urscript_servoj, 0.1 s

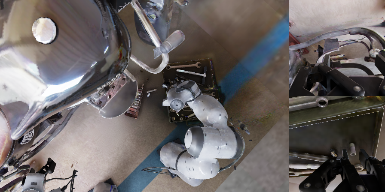R joints -72 16 34 -143 -136 171 128, 410 -491 28, 41 -30 -86, 58 82 -1, 30. L joints 4 -62 8 -160 3 126 6, 348 323 367, 47 1 -88, -2 100 0, 89. Camera 314 -201 1399, 8 -6 -100, -50 -87 1
servoj([-1.2518, 0.2722, 0.5932, -2.4973, -2.3821, 2.9844, 2.2386]) # right
rq_move(168) # right
servoj([0.0756, -1.0892, 0.1326, -2.7931, 0.0533, 2.1940, 0.1047]) # left
rq_move(1) # left

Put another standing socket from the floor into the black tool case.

servoj([-1.2470, 0.2818, 0.5842, -2.4868, -2.3729, 2.9987, 2.2166]) # right
